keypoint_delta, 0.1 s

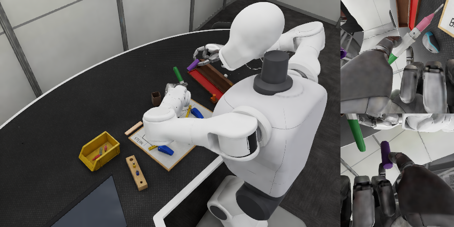R 137 815 1129, -76 50 -42, 57 21 -79, 19, tips -50 -83 194, -48 -110 195, -28 -79 95, -8 -80 88, 11 -87 81. L 72 959 1114, 63 40 67, -75 55 37, 17, tips -46 87 188, -47 115 190, -26 85 90, -5 87 85, 13 92 75. Camera 1111, 0 73 69, 100 0 0

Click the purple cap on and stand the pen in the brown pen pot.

R482500485510503486489496516m500500500 L482520479522437510490448524t500500500i500500500
